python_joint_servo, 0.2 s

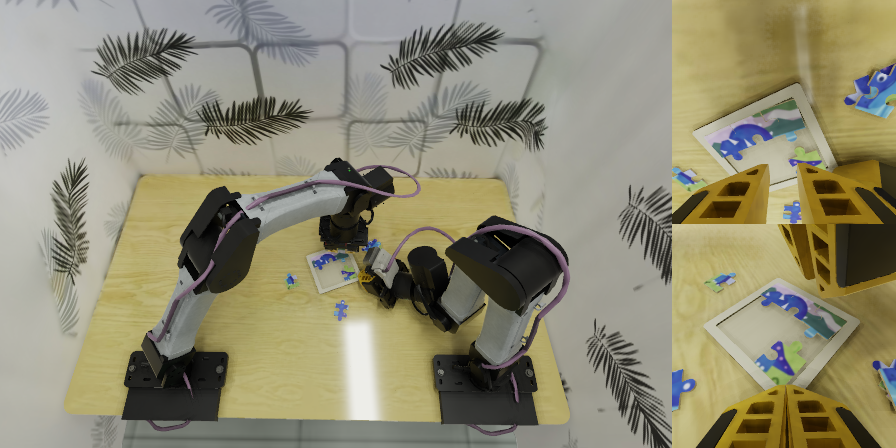R joints 36 106 8 66 -26 -14, 206 -72 15, 37 80 -47, 91 -42 -1, 0. L joints -52 128 105 -69 0 -49, 258 -22 59, -2 4 -100, -6 -100 -4, 17. Camera -123 -16 866, 48 1 -88, 1 -100 0
right.servo_j([0.627, 1.845, 0.136, 1.157, -0.445, -0.249])
right.gripper.move(0.000)
left.servo_j([-0.911, 2.231, 1.830, -1.211, -0.003, -0.852])
left.gripper.move(0.017)

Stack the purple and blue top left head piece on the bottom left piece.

right.servo_j([0.629, 1.844, 0.125, 1.078, -0.436, -0.259])
left.servo_j([-0.896, 2.106, 1.609, -1.089, 0.001, -1.071])
left.gripper.move(0.018)
